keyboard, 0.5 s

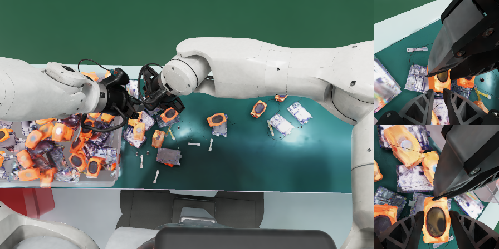R -95 712 260, -43 90 2, -68 -34 64, 32. L -127 707 239, 56 82 15, 68 -34 -65, 11. Camera 757, 0 97 25, 100 0 0

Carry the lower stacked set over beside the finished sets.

R> x6 L> a7 r3 s8
